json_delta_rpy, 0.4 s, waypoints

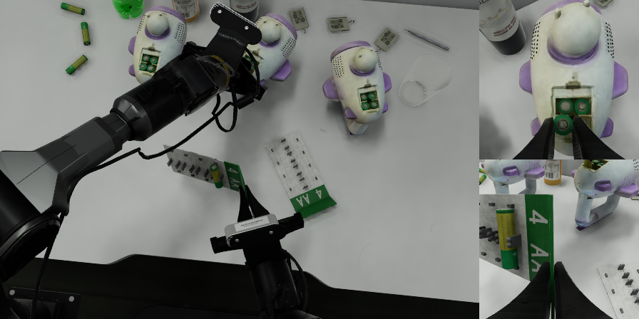R 236 -24 125, 87 37 -32, 39 -92 1, 1. L 451 13 152, 55 -23 -80, -44 -90 -4, 12. Camera 101 -30 863, 25 3 -97, 12 -99 0

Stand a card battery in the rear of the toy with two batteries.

{"right": {"rotation": {"roll": 0.0, "pitch": -0.1, "yaw": 0.0}, "grip": 0.00}, "left": {"position": {"x": -2.0, "y": 1.3, "z": -6.6}, "rotation": {"roll": 0.2, "pitch": 1.1, "yaw": 0.7}, "grip": 0.06}}
